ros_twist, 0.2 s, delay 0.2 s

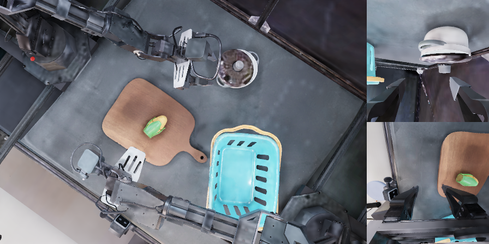R -162 69 94, 1 20 -98, 100 9 3, 64. L 197 35 122, 35 -76 -55, 90 44 -5, 64. Camera -18 -21 912, 7 5 -100, 57 -82 0

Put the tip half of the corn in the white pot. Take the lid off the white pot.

right_twist: {linear: {x: 0.063, y: -0.001, z: 0.037}, angular: {x: -0.02, y: -0.01, z: 0.55}}
right_gripper: {position: 0.064}
left_twist: {linear: {x: 0.048, y: -0.038, z: -0.006}, angular: {x: 0.01, y: -0.07, z: 0.04}}
left_gripper: {position: 0.064}
